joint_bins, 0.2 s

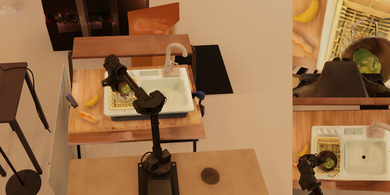R joints 29 10 -10 -1 89 14, 304 164 135, -1 -1 -100, 26 -97 1, 6. Camera -623 79 1166, 64 -3 -76, -5 -100 0

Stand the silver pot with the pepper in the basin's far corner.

128 128 128 128 128 128 0
